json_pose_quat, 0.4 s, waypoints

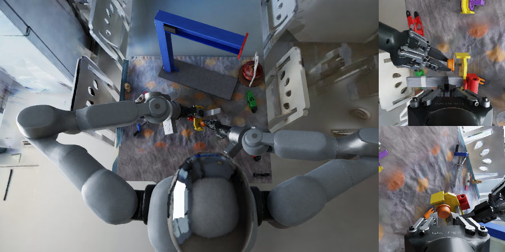R 355 -29 150, 47 58 -66, 40 53 75, 27. L 387 -5 190, 25 -55 -79, 0 82 -57, 10. Camera -8 28 1217, 31 1 -95, 2 -100 -1
{"right": {"position": [0.355, -0.029, 0.150], "rotation": [0.140, 0.294, 0.863, 0.386], "gripper": 0.027}, "left": {"position": [0.387, -0.005, 0.190], "rotation": [0.122, -0.038, 0.946, -0.298], "gripper": 0.010}}

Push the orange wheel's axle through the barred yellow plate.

{"right": {"position": [0.355, -0.027, 0.149], "rotation": [0.139, 0.294, 0.863, 0.386], "gripper": 0.000}, "left": {"gripper": 0.000}}
